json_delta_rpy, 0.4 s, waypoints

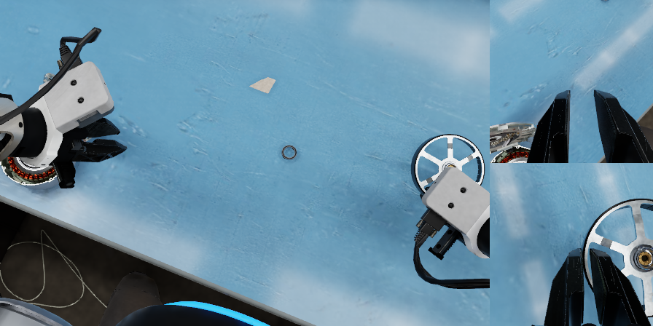R 319 -154 50, 39 57 -72, 92 -27 28, 7. L 216 212 132, 42 -44 -79, -67 -74 6, 19. Camera 83 -2 697, 28 11 -95, 38 -92 0

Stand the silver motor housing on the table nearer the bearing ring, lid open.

{"right": {"position": {"x": 2.6, "y": -10.7, "z": -0.4}, "rotation": {"roll": 1.0, "pitch": -1.0, "yaw": -1.4}, "grip": 0.00}, "left": {"position": {"x": -54.9, "y": 58.3, "z": -22.8}, "rotation": {"roll": -2.4, "pitch": -6.0, "yaw": 14.0}, "grip": 0.24}}
